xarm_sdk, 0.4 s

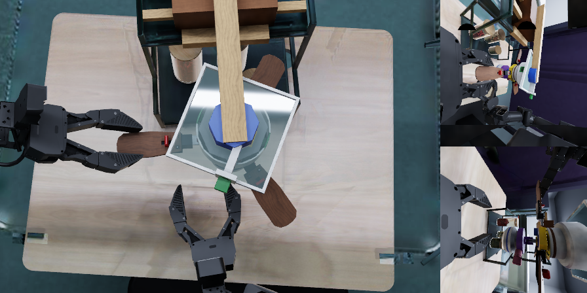R 308 98 134, 95 23 -22, 23 -97 -2, 79. L 348 208 301, 5 -88 -47, -99 -11 10, 45. Camera 167 53 1206, 20 1 -98, 6 -100 0
right.set_servo_cartesian([308.3, 98.2, 133.9, -175.3, -77.1, 8.9])
right.set_gripper_position(626)
left.set_servo_cartesian([348.3, 208.2, 301.2, 167.7, -61.0, -72.7])
left.set_gripper_position(356)

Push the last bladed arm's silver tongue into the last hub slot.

right.set_gripper_position(627)
left.set_servo_cartesian([348.9, 200.4, 301.0, 167.7, -61.1, -72.7])
left.set_gripper_position(244)
